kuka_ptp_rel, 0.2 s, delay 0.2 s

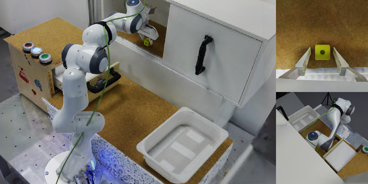R joints 47 6 -35 -100 -4 130 -120, 681 130 269, 44 0 -90, 0 -100 0, 57. Camera -630 -853 1284, 59 47 -66, 65 -76 5

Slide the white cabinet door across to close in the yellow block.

PTP_REL {A1 -0.73, A2 -6.97, A3 2.72, A4 -5.90, A5 -6.45, A6 1.18, A7 4.80}
GRIP(57.0)
